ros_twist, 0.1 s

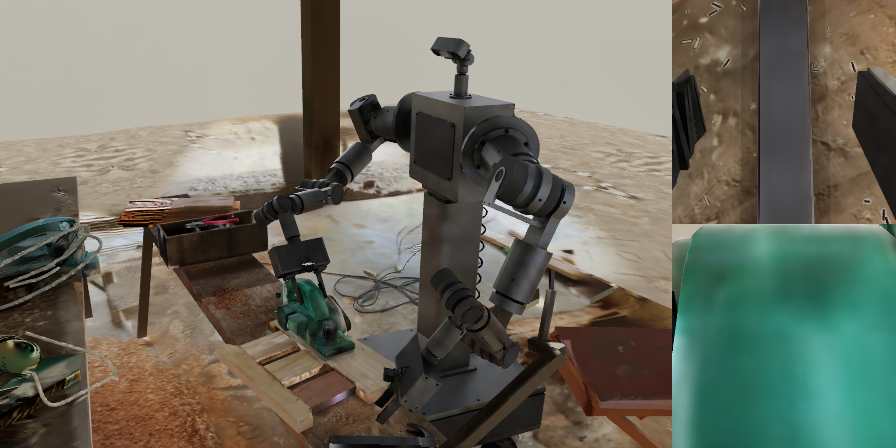R 478 148 149, -11 63 -77, 98 19 1, 68. L 477 641 111, 53 -21 -82, -37 -93 0, 47. Camera 939 1617 935, -32 -88 -34, -94 34 0

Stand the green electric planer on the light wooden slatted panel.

right_twist: {linear: {x: 0.000, y: 0.000, z: 0.000}, angular: {x: 0.00, y: 0.00, z: 0.00}}
right_gripper: {position: 0.068}
left_twist: {linear: {x: 0.000, y: 0.000, z: 0.000}, angular: {x: 0.00, y: 0.00, z: 0.00}}
left_gripper: {position: 0.046}
